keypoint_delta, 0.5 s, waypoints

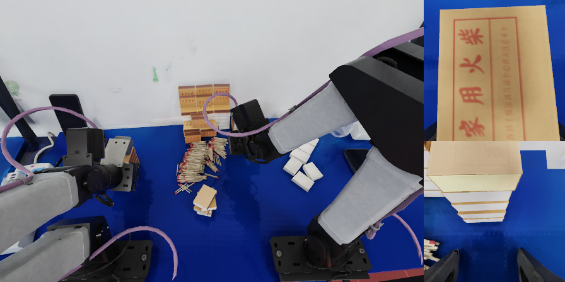R 99 529 411, -5 76 65, 99 -2 10, 50. L -230 527 292, 5 84 55, 100 0 -9, 51. Camera 546, 1 79 61, 100 -1 0

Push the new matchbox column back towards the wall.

R499500508511490509481492507 L500500500495500501504500500
